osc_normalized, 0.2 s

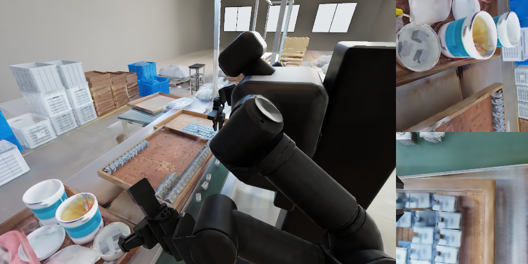R 287 -491 87, -1 -3 -100, 100 -6 0, 22. L 248 331 200, 77 -20 -60, -24 -97 1, 107. Camera -45 562 698, 36 -79 -50, -91 -41 0

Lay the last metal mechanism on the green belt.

[0.195, -0.052, 0.007, -0.027, -0.003, -0.004, 0.58, 0.000, 0.000, 0.000, 0.000, 0.000, 0.000, -1.00]
